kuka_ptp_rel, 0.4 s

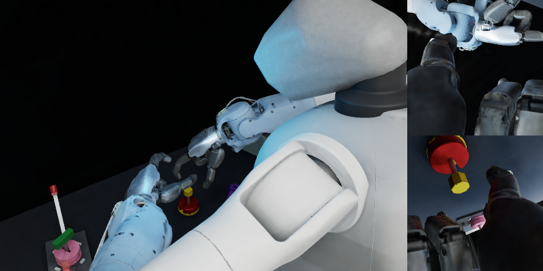R joints 76 -35 0 93 -100 15 -12, 447 13 99, -8 28 -96, -94 -33 -2, 72, tips -63 -50 200, -62 -135 201, -27 -76 98, -7 -80 92, 11 -87 83. L joints 30 -80 36 121 -67 -19 13, 365 128 232, 9 -91 -39, 100 8 4, 75, tips -59 54 199, -59 142 200, -22 76 100, -3 78 94, 16 85 83. Camera -194 547 797, 63 -56 -55, -66 -75 0

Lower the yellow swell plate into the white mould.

R: PTP_REL {A1 8.70, A2 8.26, A3 -7.50, A4 -9.02, A5 -6.05, A6 2.70, A7 16.33}
R: GRIP(75.3)
L: GRIP(77.1)
